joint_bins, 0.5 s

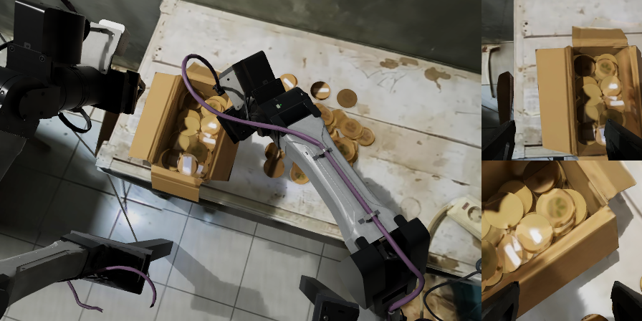R joints 42 128 114 -50 -9 -8, 384 72 133, 21 41 -89, 80 -59 -8, 65. L joints -6 82 86 -63 0 -2, 344 275 274, 51 -5 -86, -8 -100 2, 65. Camera 148 3 787, 20 6 -98, 24 -97 -1

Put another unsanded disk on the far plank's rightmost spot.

152 165 182 113 129 139 185 179 112 143 95 145 161 186
